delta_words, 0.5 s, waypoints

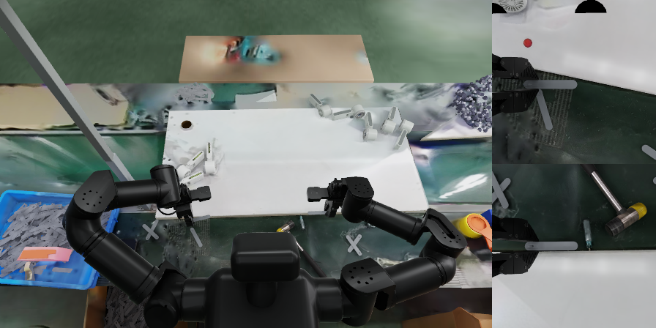R 338 1188 483, 0 100 -1, -2 1 100, 15. L -238 1186 446, 1 100 0, 24 0 -97, 15. Camera 1222, -1 86 52, 100 1 0

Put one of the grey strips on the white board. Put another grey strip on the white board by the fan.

R right 20 down 10 away 49 cw 22 close 15 L right 5 down 4 away 63 cw 2 close 15
